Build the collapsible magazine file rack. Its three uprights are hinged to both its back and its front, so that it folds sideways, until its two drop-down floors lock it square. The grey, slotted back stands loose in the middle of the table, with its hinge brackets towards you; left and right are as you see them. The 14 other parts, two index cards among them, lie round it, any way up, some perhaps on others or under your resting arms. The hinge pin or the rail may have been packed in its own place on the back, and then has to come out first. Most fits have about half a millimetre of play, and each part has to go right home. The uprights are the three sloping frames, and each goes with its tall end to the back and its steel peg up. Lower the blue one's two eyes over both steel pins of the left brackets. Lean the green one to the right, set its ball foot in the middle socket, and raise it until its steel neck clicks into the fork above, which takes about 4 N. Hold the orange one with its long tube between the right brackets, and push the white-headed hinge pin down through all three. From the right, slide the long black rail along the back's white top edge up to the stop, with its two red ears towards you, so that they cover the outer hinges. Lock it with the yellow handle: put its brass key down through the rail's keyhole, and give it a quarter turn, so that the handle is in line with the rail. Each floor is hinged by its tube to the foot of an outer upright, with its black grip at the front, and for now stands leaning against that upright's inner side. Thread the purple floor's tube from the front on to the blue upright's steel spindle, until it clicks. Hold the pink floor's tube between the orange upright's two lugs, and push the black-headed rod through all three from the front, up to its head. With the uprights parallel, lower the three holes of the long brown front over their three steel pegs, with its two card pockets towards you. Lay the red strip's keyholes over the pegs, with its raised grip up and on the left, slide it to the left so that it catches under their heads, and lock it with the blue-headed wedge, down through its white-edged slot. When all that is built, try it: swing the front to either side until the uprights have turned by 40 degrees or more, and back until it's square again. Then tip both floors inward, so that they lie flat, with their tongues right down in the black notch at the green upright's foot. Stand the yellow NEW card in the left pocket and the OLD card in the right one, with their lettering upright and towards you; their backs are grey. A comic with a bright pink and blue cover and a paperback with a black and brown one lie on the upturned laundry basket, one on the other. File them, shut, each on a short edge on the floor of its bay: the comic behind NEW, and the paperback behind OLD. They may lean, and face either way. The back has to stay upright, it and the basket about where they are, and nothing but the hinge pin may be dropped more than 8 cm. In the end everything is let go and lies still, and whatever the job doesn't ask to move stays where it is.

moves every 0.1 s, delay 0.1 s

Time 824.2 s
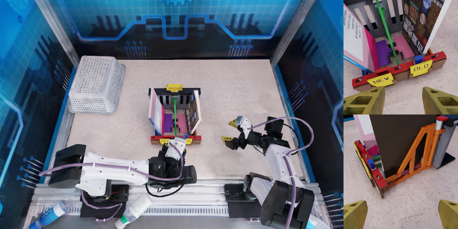C560 R555705347421537548553502585070 L495703325523553582595508468037

L459509478498515492500
L469507484499512493500
L476506488499509494500
L488503494500506496500
L495503497500503498500
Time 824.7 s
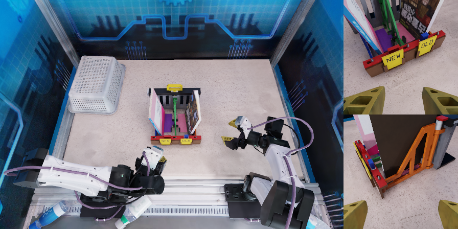C560 R555705347421537548553502585070 L482705318539552576589499455037

L498503499
L499502499
L499502499
L499502500
L499502500
L499502500
L499502500
L499502500
L499502500
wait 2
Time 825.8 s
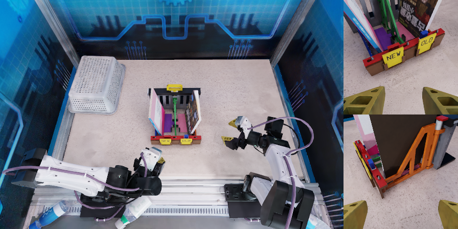C560 R555705347421537548553502585070 L481706318539552576589500454037

hold
hold
hold
hold
hold
